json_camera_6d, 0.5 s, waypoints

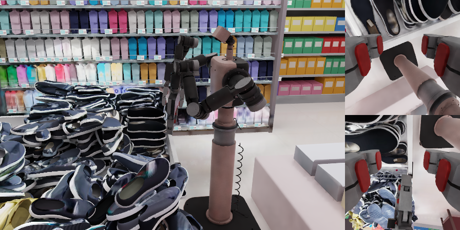R -3 -61 1939, -12 99 6, 99 12 5, 92. L -5 73 1816, -6 77 64, 26 -60 75, 85. Camera 1015, 0 -94 -34
{"right": {"position": [-0.003, -0.061, 1.939], "rotation": [-0.038, -0.067, 0.997, 0.992, 0.121, 0.046], "gripper": 0.092}, "left": {"position": [-0.005, 0.073, 1.816], "rotation": [-0.964, -0.213, 0.160, 0.259, -0.605, 0.753], "gripper": 0.085}}

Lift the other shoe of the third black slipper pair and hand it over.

{"right": {"position": [0.016, -0.072, 1.910], "rotation": [-0.275, -0.047, 0.960, 0.958, 0.068, 0.278], "gripper": 0.092}, "left": {"position": [-0.005, 0.073, 1.816], "rotation": [-0.963, -0.216, 0.164, 0.263, -0.604, 0.753], "gripper": 0.086}}
